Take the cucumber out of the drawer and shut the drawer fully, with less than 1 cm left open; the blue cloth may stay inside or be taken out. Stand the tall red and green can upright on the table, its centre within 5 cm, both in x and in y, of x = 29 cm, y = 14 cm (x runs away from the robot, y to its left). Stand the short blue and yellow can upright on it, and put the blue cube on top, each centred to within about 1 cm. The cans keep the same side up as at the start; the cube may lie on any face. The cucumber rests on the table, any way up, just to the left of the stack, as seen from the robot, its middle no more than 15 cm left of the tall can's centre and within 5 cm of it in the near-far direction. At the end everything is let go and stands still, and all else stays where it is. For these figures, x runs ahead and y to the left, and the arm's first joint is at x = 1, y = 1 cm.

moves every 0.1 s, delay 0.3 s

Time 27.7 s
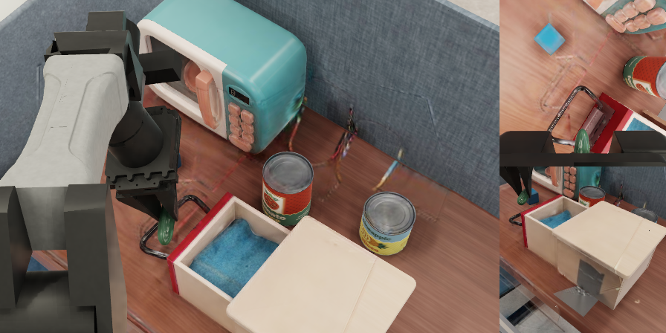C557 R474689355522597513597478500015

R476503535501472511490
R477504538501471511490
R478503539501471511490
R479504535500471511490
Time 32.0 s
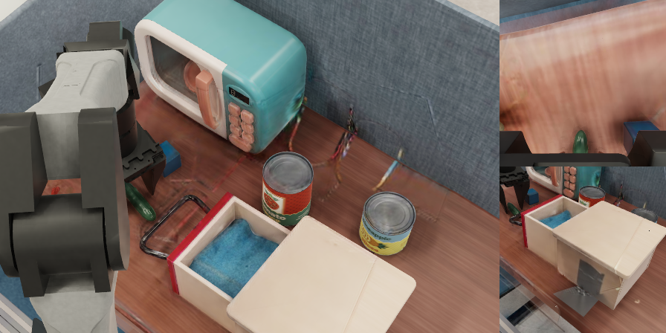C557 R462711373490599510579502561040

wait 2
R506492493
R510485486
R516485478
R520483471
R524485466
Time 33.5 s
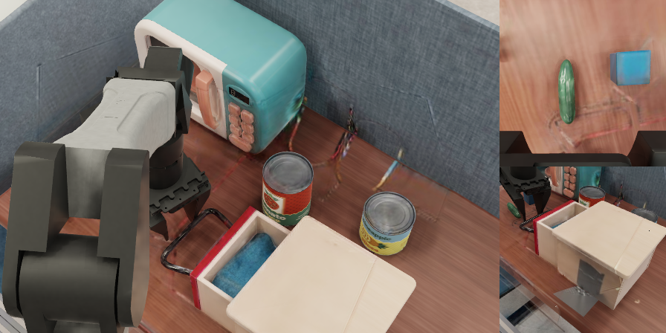C557 R480707358489599510580502560038

R515495480
R514495481
R511495483
R510495484
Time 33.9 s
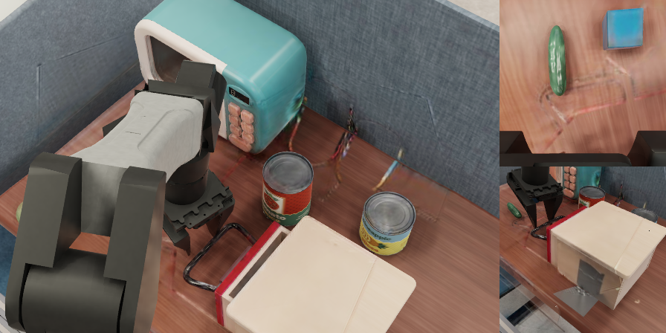C557 R485707354489599510579503561038

R509495484
R510495483
R510495483
R509495484
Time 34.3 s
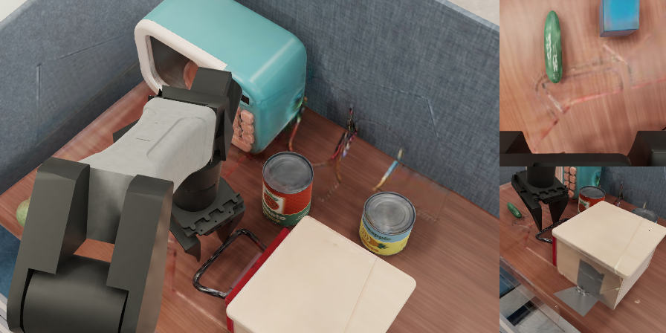C557 R488707352488599510579503562038

R506495486
R504495487
R503495488
R502495488
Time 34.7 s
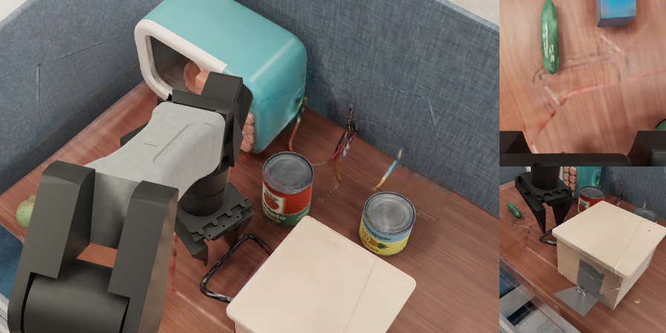C557 R490707351488599511579503562038

R502495488
R502496489
R502498491
R501501493
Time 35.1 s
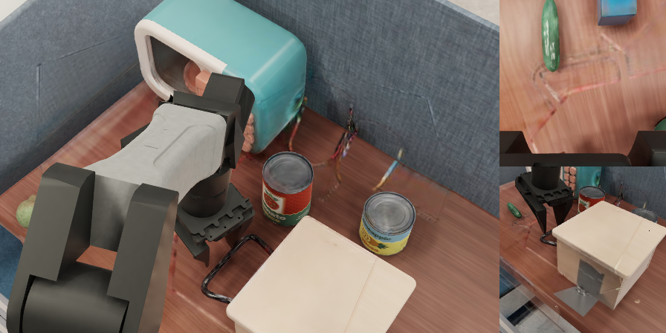C557 R490706350488599512578502562038

R500501495
R500501495
R500501496
R500501497
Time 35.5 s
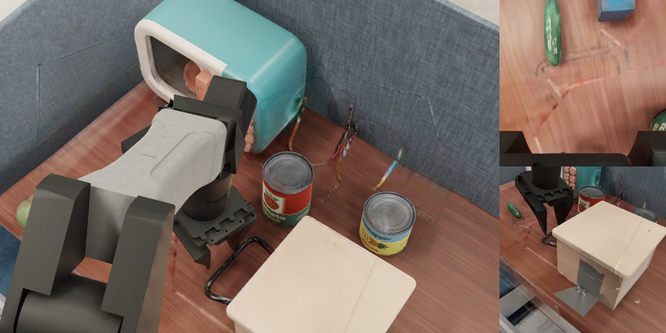C557 R490706349489599512579502562038

R500501498
hold
hold
R497487500
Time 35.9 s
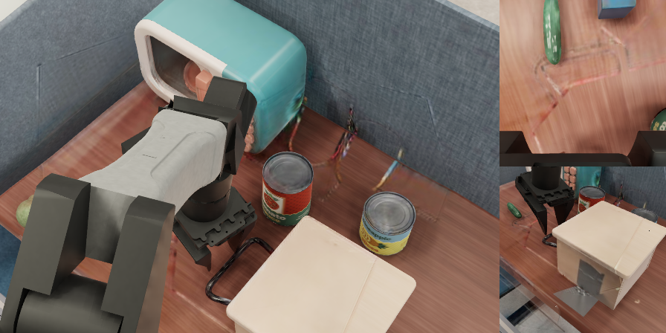C557 R491706349489599512579501562038

R496474502
R494460504
R493449510
R496449515504502500536
R498455519505503501536
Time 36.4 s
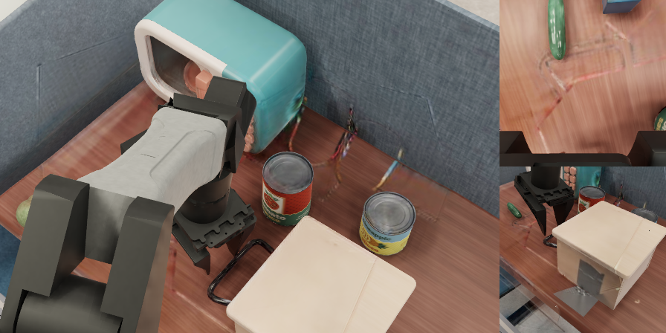C557 R490702347489599507579504561038

R508472523508510502523
R517486527509517502500
R522494529511522503500
R524494534513525504500
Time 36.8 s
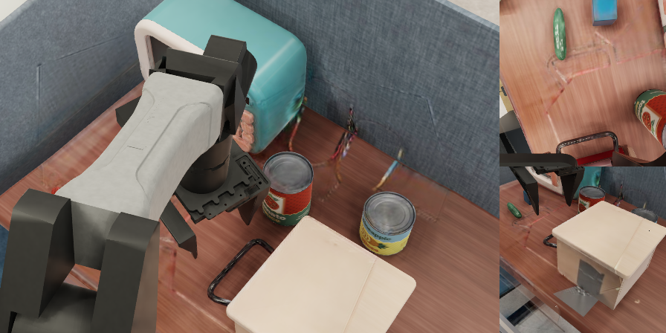C557 R491688349491599510581502559075

R522494538515525504500
R521493543517525503500
R519495544519525503500
R518497543519526503500
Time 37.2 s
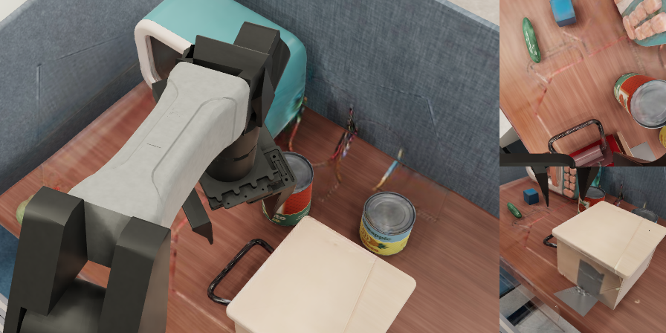C557 R499686350494599515593500538074

R518500542519525503500
R517501540518522502500
R515503537517518502500
R510504532514512502500
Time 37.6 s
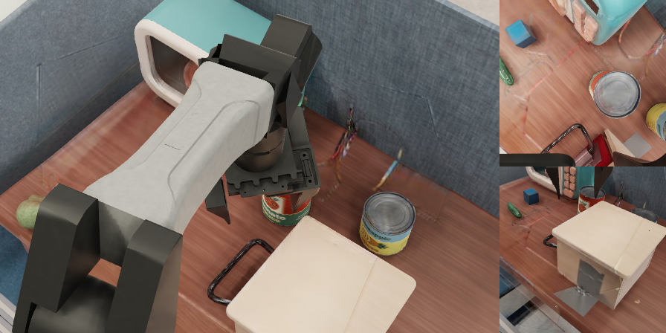C557 R504686355499597525599498512074

R508505528512510502500
R508505527511509502500
R509505527512510502500
R510505526512510502500
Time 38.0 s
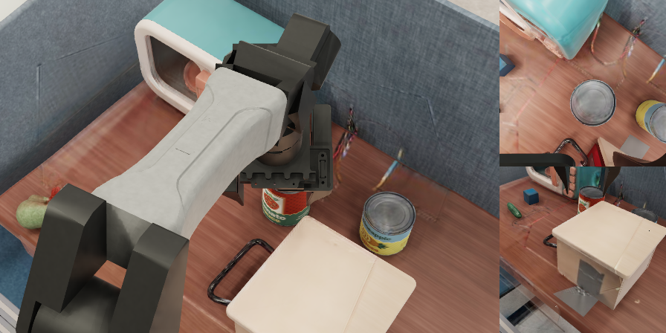C557 R508686358504594533600498496074

R510505526511509501500
R508503525510506501500
R505502524509503500500
R504502522508501500500
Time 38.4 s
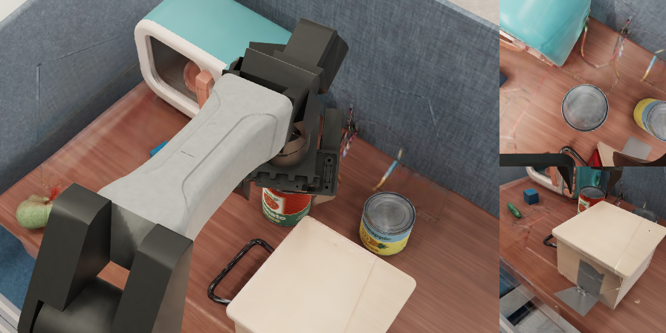C557 R510687360506593536599499485074

R504503521507500500500
R504502520507500500500
R503502520507500500500
R503503518506500501500
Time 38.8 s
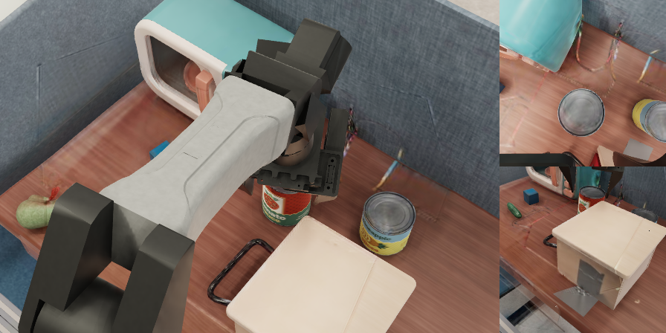C557 R510687361507592537599499483074

R502503514505499501500
R500501510503499501500
R499498507503499501500
R498497504
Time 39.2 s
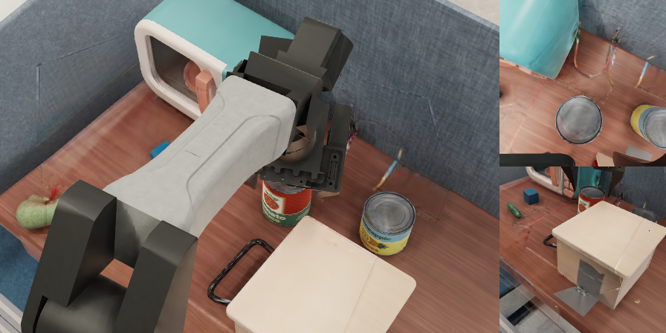C557 R511688364508591540598499482074

R498498502
R499498501
hold
hold
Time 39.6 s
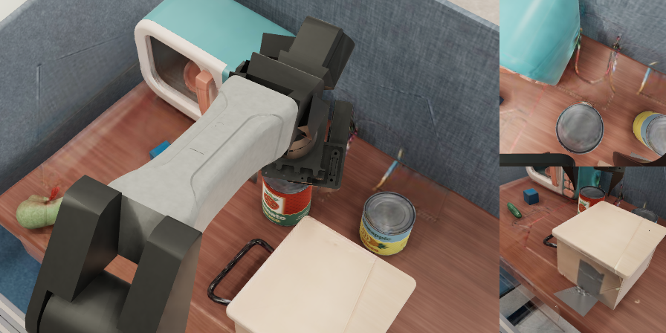C557 R511688366507590543598500482074

hold
R500506503
R500513506
R501521510
R502526511
R500523507
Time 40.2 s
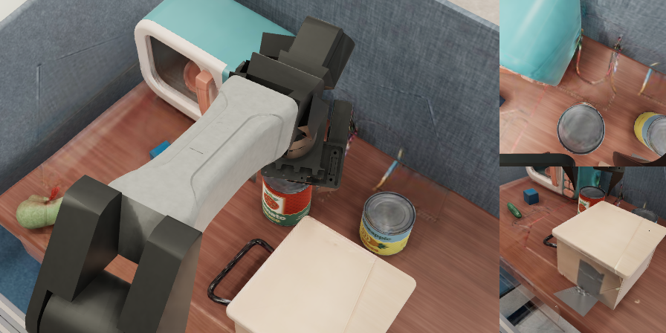C557 R511689366507590543598501482074

R499521506
R499517506
R499516506
R499517504
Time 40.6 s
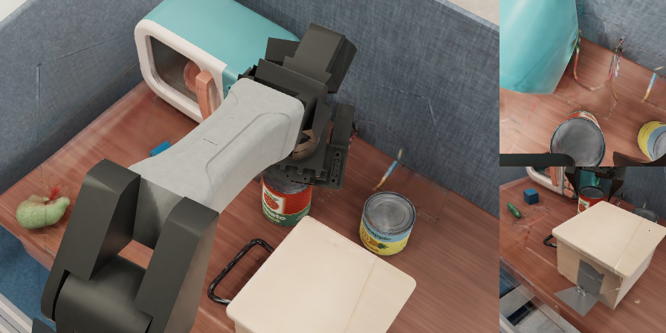C557 R512694369507590543598501482074

R498514501
R498513500
R498514500
R498515501
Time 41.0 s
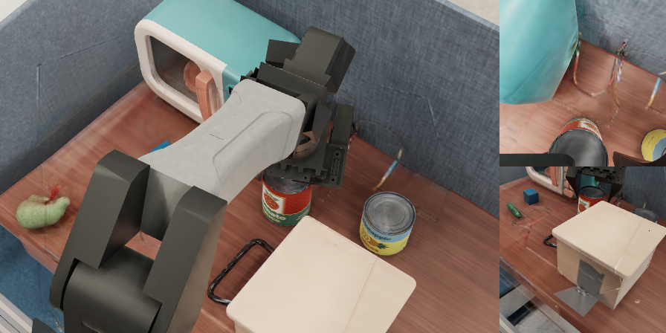C557 R513697372507589544598501482074

R497515500
R497513499
R497510498
R497508497
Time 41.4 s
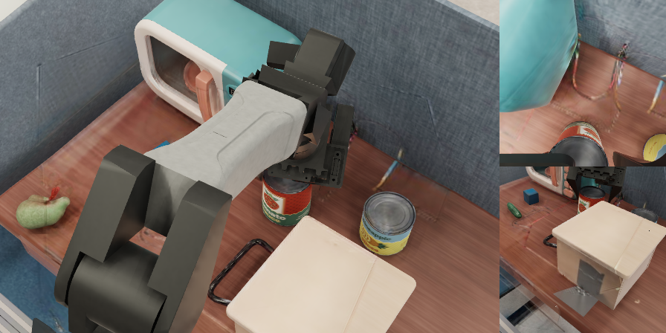C557 R513699373507589544598501482074

R497508496
R497508496
R498507496
R499505497
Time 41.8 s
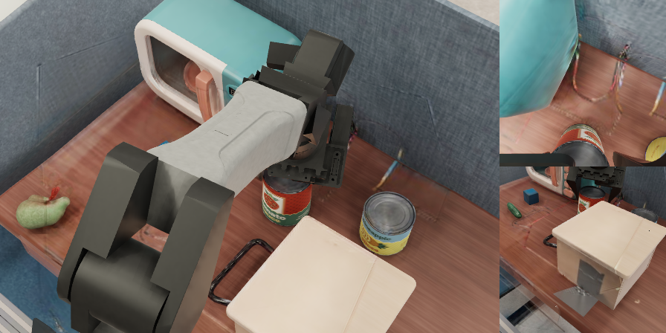C557 R513700374507589545598501482074

R500503498
hold
hold
R502499500
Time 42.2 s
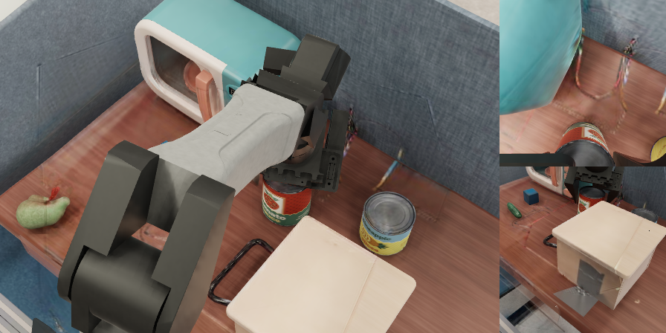C557 R512702373506590543598502482074

hold
R501499500500500499475
R501499500500500499475
R501499500500500500486
R500499499500500500488
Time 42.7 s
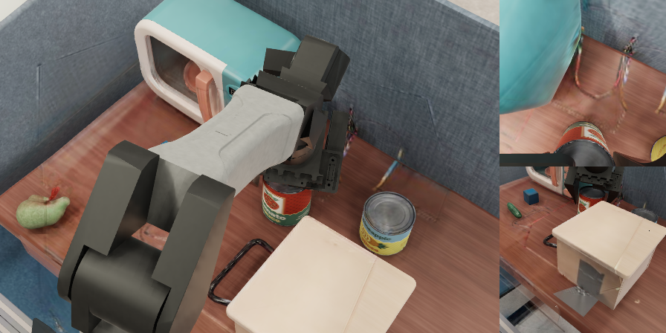C557 R512702373507590543598501482063

R500499499500500500488
R500499499500500500488
R498487498
R495475498
R493462497
R491449497
R489440497
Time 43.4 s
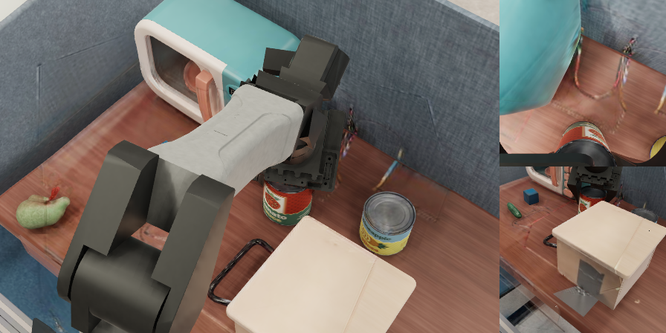C557 R512702373507590543598501482061

R487435496
R480448492
R473464488
R465485484
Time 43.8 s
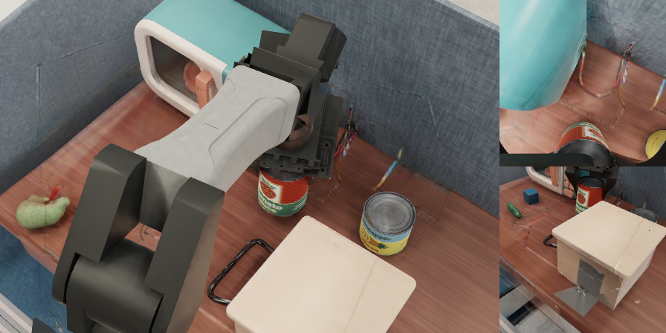C557 R510691373507591542598501483061

R461499483
R460506482
R463504488501503500490
R470503494505504498490
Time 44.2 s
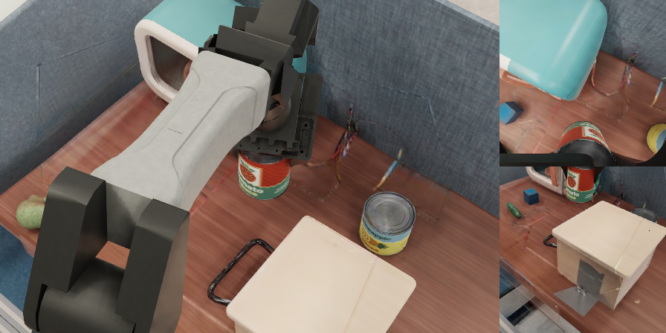C557 R501686370506591542599501484061

R477502497507504498490
R486500500508504498490
R493501503508503498490
R496501506508503498490
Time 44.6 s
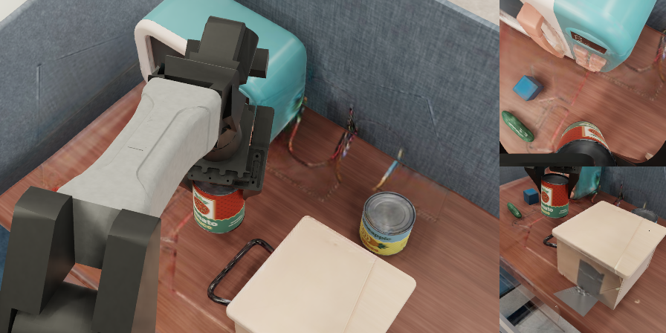C557 R488693364505593536599501484061

R497500507508502498490
R497498507507501498490
R498496507507501498490
R499493507507501498490
